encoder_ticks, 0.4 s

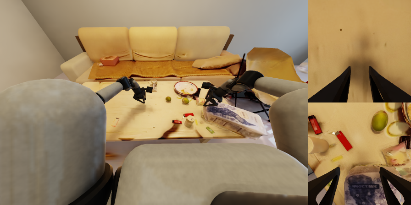R joints -27 81 -27 -120 27 42 -52, 480 -297 140, 18 32 -93, 87 -50 0, 74. L joints -36 42 -37 -96 -13 19 -79, 546 142 86, -4 -36 -93, -99 14 -1, 33. Torso joints 280. Base. Camera 63 61 565, 69 0 -72, 0 -100 -1
1735,2973,1740,678,2358,2524,1457,74,1643,2527,1632,954,1895,2259,1150,33,280,0,0,2048

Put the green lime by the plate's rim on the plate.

1735,2973,1740,678,2358,2524,1457,76,1643,2527,1632,954,1895,2259,1150,34,280,19,0,2048
